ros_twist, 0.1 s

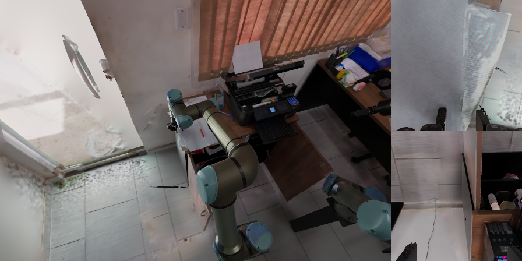R 377 -356 302, 49 3 -87, -2 100 2, 88. L 667 524 57, 1 0 -100, -21 98 0, 32. Camera -13 610 1103, 52 -15 -84, -26 -96 1

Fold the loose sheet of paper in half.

right_twist: {linear: {x: 0.000, y: 0.000, z: 0.000}, angular: {x: 0.00, y: 0.00, z: 0.00}}
right_gripper: {position: 0.088}
left_twist: {linear: {x: 0.000, y: 0.000, z: 0.000}, angular: {x: 0.00, y: 0.00, z: 0.00}}
left_gripper: {position: 0.029}
